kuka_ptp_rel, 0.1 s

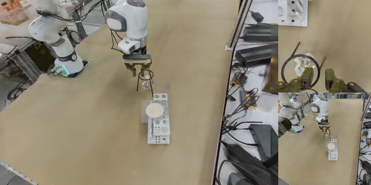R joints 1 13 -4 -121 -3 129 66, 550 -37 133, -8 -4 -100, -91 -40 9, 24. Camera 884 -595 724, -35 56 -75, 90 41 -12

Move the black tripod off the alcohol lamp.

PTP_REL {A1 -0.01, A2 0.03, A3 -0.02, A4 -0.10, A5 0.02, A6 0.17, A7 -0.03}
GRIP(20.9)
